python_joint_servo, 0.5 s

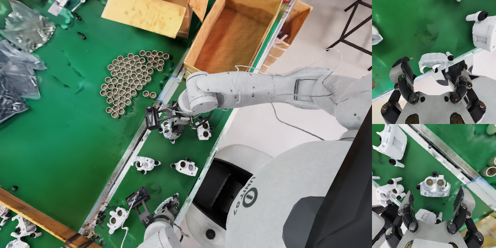R joints -70 -60 54 -102 -52 -5 69, 379 -90 70, 25 40 -88, 68 -72 -13, 103. L joints 89 -46 -53 -124 50 25 -66, 242 162 70, 20 -22 -95, -37 -92 14, 102. Camera 239 22 926, 11 -17 -98, -85 -53 0
right.servo_j([-1.222, -1.051, 0.946, -1.783, -0.912, -0.092, 1.196])
right.gripper.move(0.103)
left.servo_j([1.560, -0.799, -0.917, -2.163, 0.876, 0.431, -1.158])
left.gripper.move(0.102)

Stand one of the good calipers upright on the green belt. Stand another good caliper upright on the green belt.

right.servo_j([-1.217, -1.060, 0.932, -1.750, -0.924, -0.099, 1.178])
right.gripper.move(0.050)
left.servo_j([1.553, -0.817, -0.905, -2.125, 0.882, 0.418, -1.144])
left.gripper.move(0.050)
